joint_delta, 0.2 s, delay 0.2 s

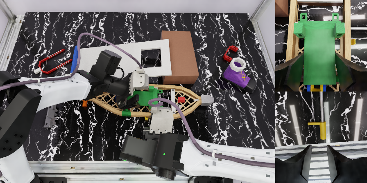R joints 74 84 52 -51 25 77, 108 -74 63, 45 -3 -89, -7 -100 0, 29. L joints -35 112 63 -1 43 41, 308 -23 40, 0 -83 -56, -100 2 -3, 58. Camera -10 -11 724, 45 -1 -89, 0 -100 1

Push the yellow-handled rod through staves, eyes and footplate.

R507506502492523504501 L500500500501501500487
